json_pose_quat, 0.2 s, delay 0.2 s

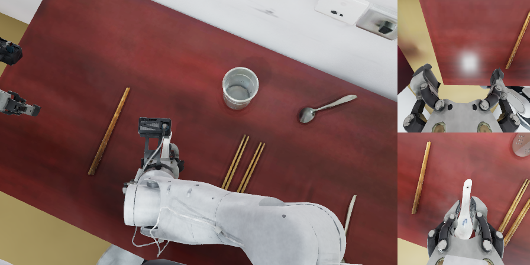R 349 162 73, 53 20 -82, 36 -93 0, 21. L 317 527 129, 21 0 -98, 0 -100 0, 120. Camera 217 19 1142, 19 8 -98, 39 -92 0
{"right": {"position": [0.349, 0.162, 0.073], "rotation": [0.055, -0.939, -0.173, -0.291], "gripper": 0.021}, "left": {"position": [0.317, 0.527, 0.129], "rotation": [0.001, -0.994, 0.000, -0.105], "gripper": 0.120}}

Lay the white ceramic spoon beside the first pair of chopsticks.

{"right": {"position": [0.363, 0.217, 0.058], "rotation": [0.082, -0.916, -0.265, -0.291], "gripper": 0.000}, "left": {"rotation": [0.002, -0.994, 0.000, -0.105]}}
